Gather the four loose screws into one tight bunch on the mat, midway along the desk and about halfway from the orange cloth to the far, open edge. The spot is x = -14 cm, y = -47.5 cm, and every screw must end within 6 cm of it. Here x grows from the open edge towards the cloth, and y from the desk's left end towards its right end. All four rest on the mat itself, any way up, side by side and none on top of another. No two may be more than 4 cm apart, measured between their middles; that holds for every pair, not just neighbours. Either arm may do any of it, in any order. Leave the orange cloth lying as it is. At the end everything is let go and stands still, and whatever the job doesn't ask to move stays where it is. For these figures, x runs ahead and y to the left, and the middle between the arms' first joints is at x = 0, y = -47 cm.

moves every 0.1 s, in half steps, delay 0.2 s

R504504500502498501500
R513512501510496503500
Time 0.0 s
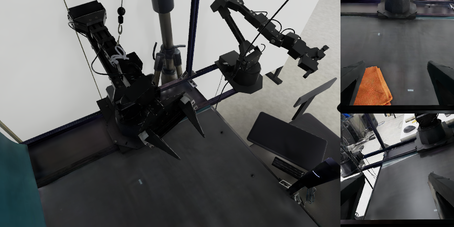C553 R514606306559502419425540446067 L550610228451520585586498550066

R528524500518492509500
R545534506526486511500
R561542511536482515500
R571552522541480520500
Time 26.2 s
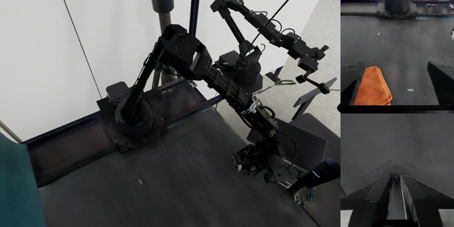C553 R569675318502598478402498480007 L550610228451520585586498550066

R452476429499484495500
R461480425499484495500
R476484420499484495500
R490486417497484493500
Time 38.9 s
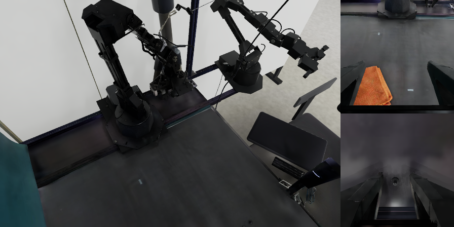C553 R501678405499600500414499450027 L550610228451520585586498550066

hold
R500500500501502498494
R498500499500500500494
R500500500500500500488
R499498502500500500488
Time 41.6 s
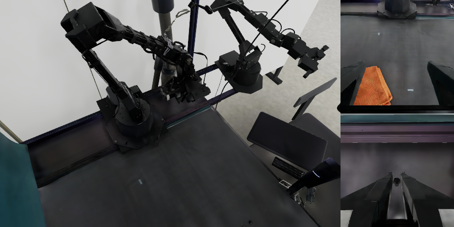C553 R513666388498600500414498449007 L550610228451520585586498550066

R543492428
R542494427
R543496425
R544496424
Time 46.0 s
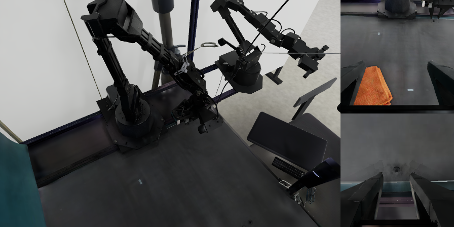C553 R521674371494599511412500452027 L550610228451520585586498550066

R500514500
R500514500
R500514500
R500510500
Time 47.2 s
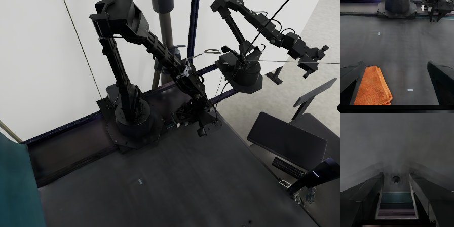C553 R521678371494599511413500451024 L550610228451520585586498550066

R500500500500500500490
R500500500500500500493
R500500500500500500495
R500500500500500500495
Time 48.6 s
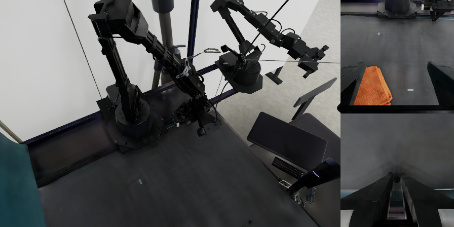C553 R520676371493599511413499451006 L550610228451520585586498550066

R539454435
R543466425
R546476420
R544484419
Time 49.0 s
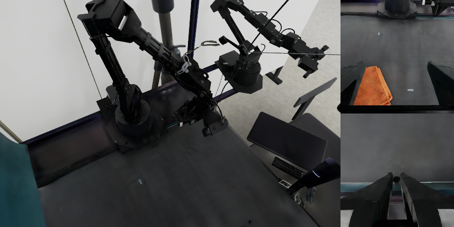C553 R523668364492599511413499450006 L550610228451520585586498550066

R544488419
R544490419
R545492417
R543492416
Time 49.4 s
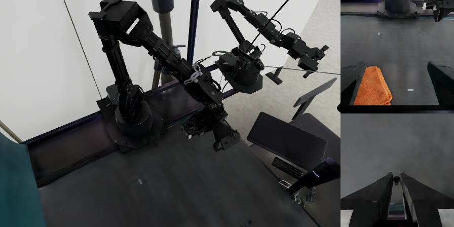C553 R529667351493599512413499450006 L550610228451520585586498550066

R543492416
R543490416
R545490415
R545488415
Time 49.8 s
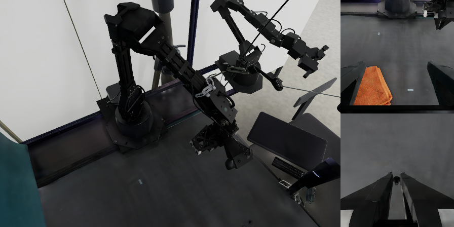C553 R536667338493599512413500450006 L550610228451520585586498550066

R543490414
R542488415
R542488415
R543486414
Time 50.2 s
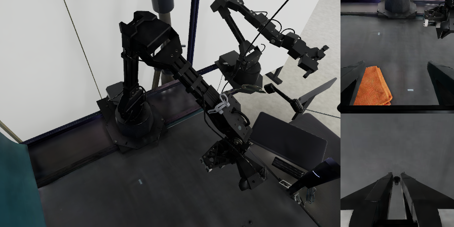C553 R542667325493599512413500450006 L550610228451520585586498550066

R543486414
R543486414
R543484414
R541484413
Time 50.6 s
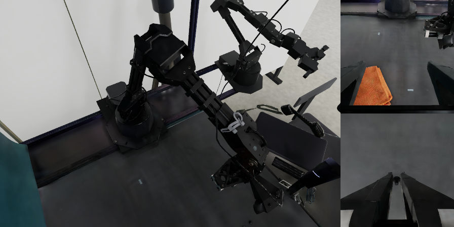C553 R549668312492599513413500450006 L550610228451520585586498550066

R539486412
R539488416496502495500
R528484438496502495500
R525488447496502495500
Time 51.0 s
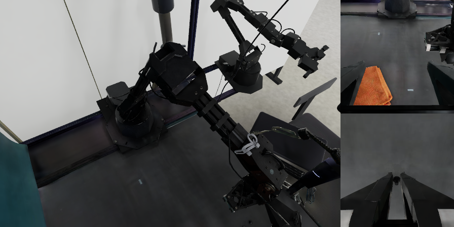C553 R555669299492599513413500450006 L550610228451520585586498550066

R525490452496502495500
R525490452496502495500
R520488456496502495500
R512490468496502495500
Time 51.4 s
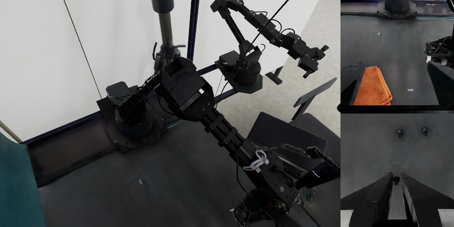C553 R558672291492599513413500451006 L550610228451520585586498550066

R509492477494500494500
R507492485494500494500
R507492485494502494500
R504496489496502495500
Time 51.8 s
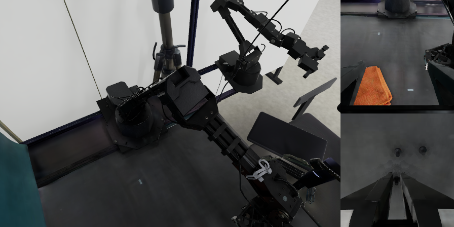C553 R560675288492599514413500450006 L550610228451520585586498550066

R502498489
R502494489
R502488489
R502482489
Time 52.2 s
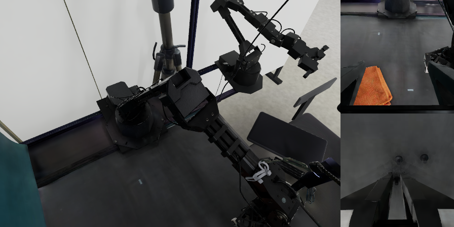C553 R560677288493599513413500450006 L550610228451520585586498550066

R502480489
R502480489
R502480492
R504482493
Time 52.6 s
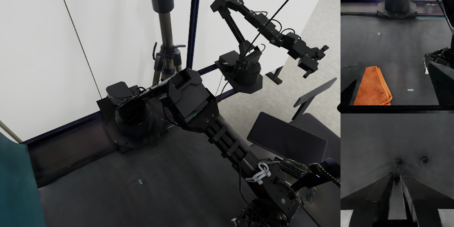C553 R560677287493599513413500451006 L550610228451520585586498550066

R505482496
R505484496
R504488498
R502492497
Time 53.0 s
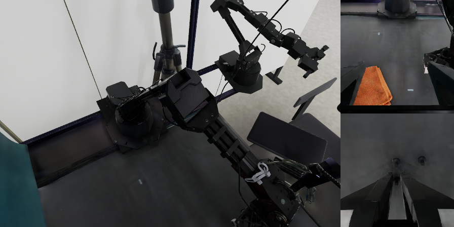C553 R560677287493599512413500451006 L550610228451520585586498550066

R501494498
hold
hold
hold
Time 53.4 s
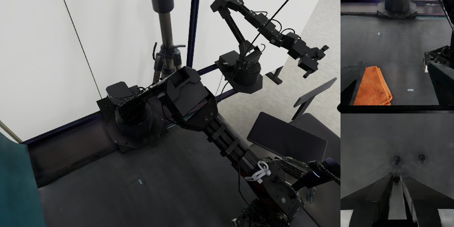C553 R560675287494599512413501451006 L550610228451520585586498550066

hold
R500506500
R500512500
R500516500
R496522502
R495520504
R492520505
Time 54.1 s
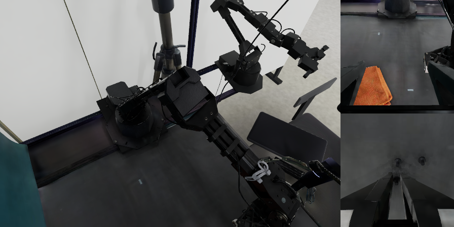C553 R561675286495599511413501451006 L550610228451520585586498550066

R492518505
R492518505
R492518505
R492518505
R493516508502500504514
R495514504502500504511
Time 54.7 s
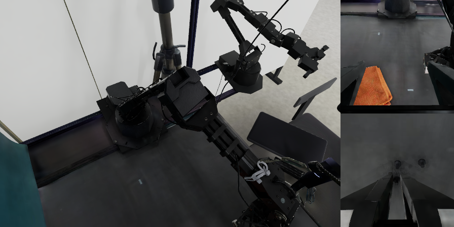C553 R561676286496599510413501451006 L550610228451520585586498550066

R498510503502500501507
R498508503
hold
hold
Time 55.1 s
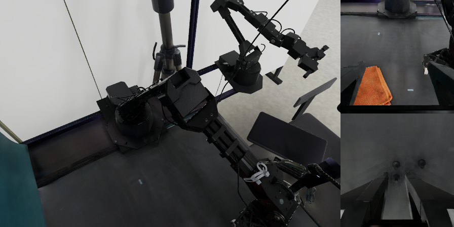C553 R560678286495599511413501451016 L550610228451520585586498550066

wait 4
R500482500
R500464500
R496448519500500500511
R494436536497502498511
R494438557493502496507
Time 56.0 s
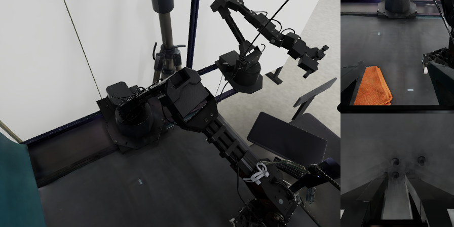C553 R559677288493599513413500451018 L550610228451520585586498550066

R492452575495502497500
R492466584495500497500
R488472582495502497500
R486480581495504497500
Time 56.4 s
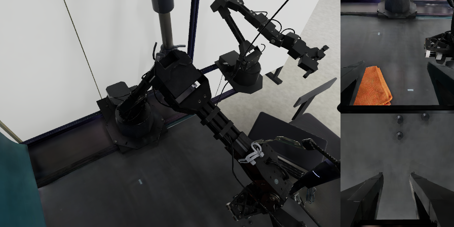C553 R556670297494599512412500452027 L550610228451520585586498550066

R486484581496504495500
R487488583496502495500
R485490582
R485490582497502498500
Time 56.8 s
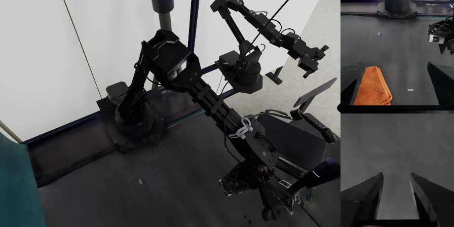C553 R553668311495599510411500454027 L550610228451520585586498550066

R485492582
R484492584497502498500
R483494583497502498500
R483496583497504498500
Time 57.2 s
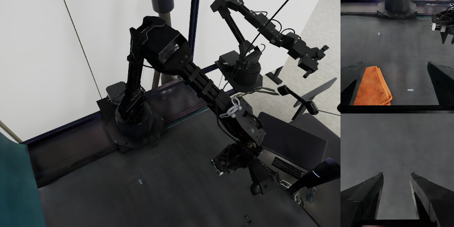C553 R550667324495599509410500456027 L550610228451520585586498550066

R483496583
R483498583497502498500
R483498583
R481498582497502498500
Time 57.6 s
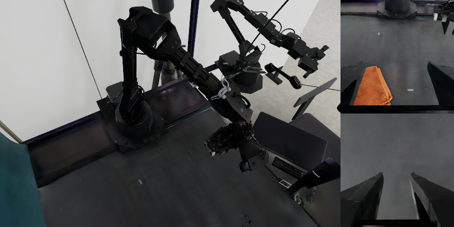C553 R546667338496600507409500458027 L550610228451520585586498550066

R481500582
R481500582
R478502583498502499500
R478500583
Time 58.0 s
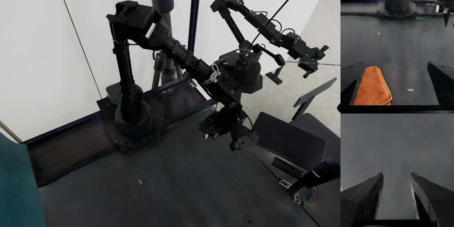C553 R543666352498600506409500459027 L550610228451520585586498550066

R478502583
R479502581497502501500
R479502581
R476502582
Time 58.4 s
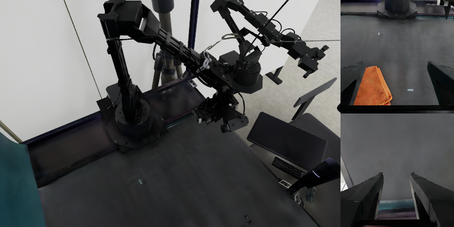C553 R540666366499600505408501461027 L550610228451520585586498550066

R477504580497500501500
R477504580496502500500
R477504580
R475504581
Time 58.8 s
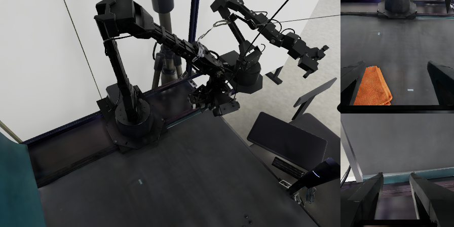C553 R536666380499600504407501463027 L550610228451520585586498550066

R476504579497500501500
R476504579
R477504580496500500500
R482504580
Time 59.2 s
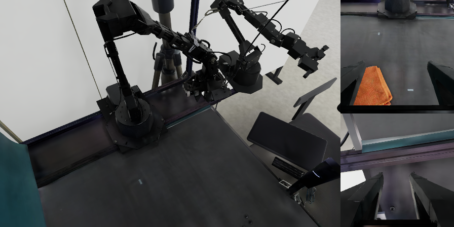C553 R532666394499600503406501465027 L550610228451520585586498550066

R485506575496500500500
R489506554
R492508544
R495510539497502501500
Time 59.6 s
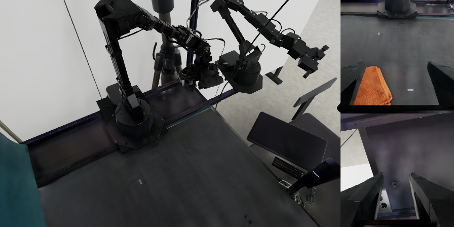C553 R529666407500600502406501466027 L550610228451520585586498550066

R493508538
R494508534
R495508527
R497508521
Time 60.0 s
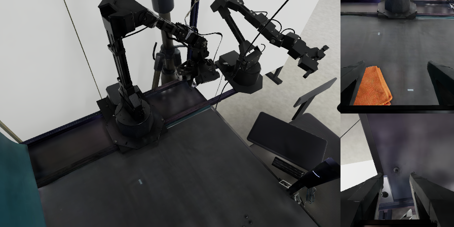C553 R527667413500600501406501467027 L550610228451520585586498550066

R499512513
R500518507
R501520505
R501522503
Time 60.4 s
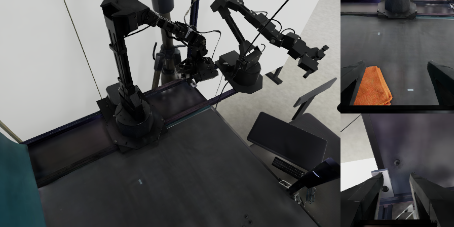C553 R527667416501600502406501467027 L550610228451520585586498550066

R497520501
R496514500
R494512499
R494512499
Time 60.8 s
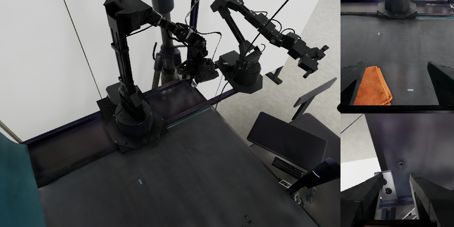C553 R528669416501600502406502467027 L550610228451520585586498550066

R494512499
R494510499
R494508499
R496504500
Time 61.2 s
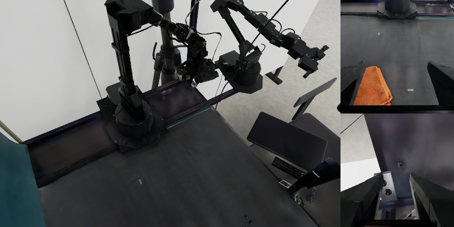C553 R528670416501600502406502467027 L550610228451520585586498550066

hold
hold
hold
hold
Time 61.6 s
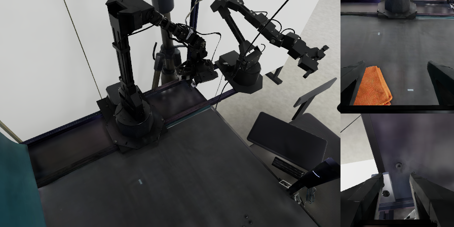C553 R527671416500600501406501466027 L550610228451520585586498550066

R498506499
R497514498
R495522497
R498524499
R498516499
R498514499
R499514502
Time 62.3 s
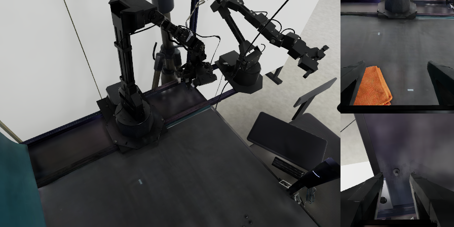C553 R526674416500600500406500467027 L550610228451520585586498550066

R499516502
R500516500
R498516499
R500512500
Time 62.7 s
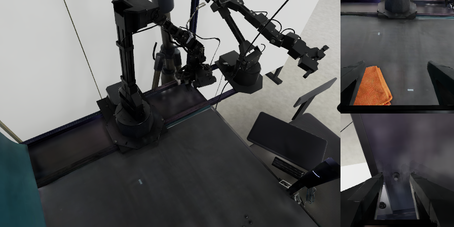C553 R526676416500600500406500467027 L550610228451520585586498550066

R500510500
R500506500
hold
hold
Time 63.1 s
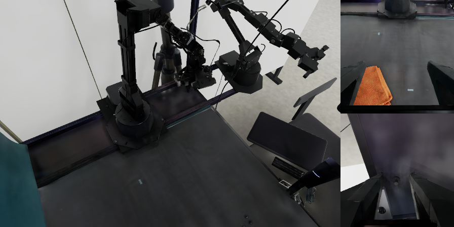C553 R526678416500600500406500467027 L550610228451520585586498550066

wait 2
R500500500500500500494
R498500499500500500494
R500500500500500500488
R500498500500500500488
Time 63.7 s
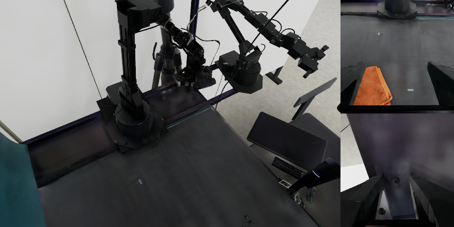C553 R526678416500600500406500467024 L550610228451520585586498550066

R500498500500500500490
R500498500500500500493
R500500500500500500495
R502498501500500500495
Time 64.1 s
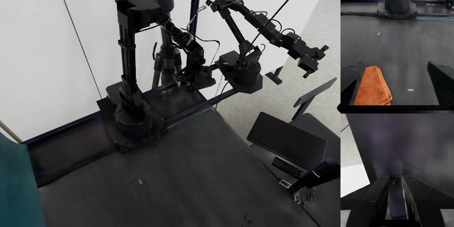C553 R526679416500600500406500467008 L550610228451520585586498550066

R500500500500500500495
R500500500500500500495
R500500500500500500504
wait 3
R500488500
R500476500
R503460502
R506448506
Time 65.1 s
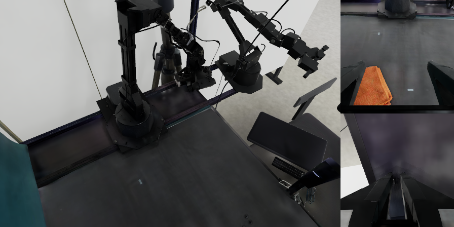C553 R526678415499600500406499467007 L550610228451520585586498550066

R509452508
R508460507
R511464481
R520460456
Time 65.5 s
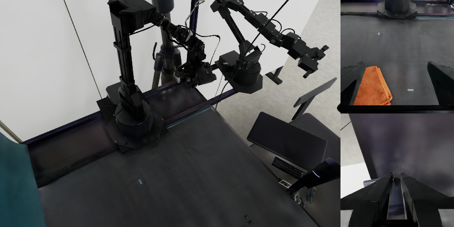C553 R525672415499600499406498467007 L550610228451520585586498550066

R524468433502500497500
R521478419501500498500
R517488417
R518490415501498498500
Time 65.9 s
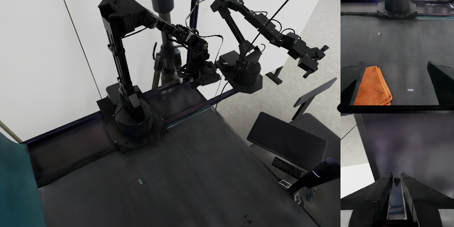C553 R528667408500600500406500465007 L550610228451520585586498550066

R518494415
R519496418500498500500
R519496418
R517498417
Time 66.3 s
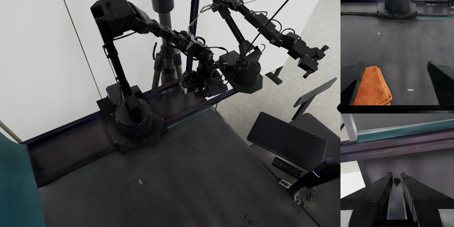C553 R531666393500600500407500463007 L550610228451520585586498550066

R517496417501498498500
R516498416
R517496417
R517496417501500498500
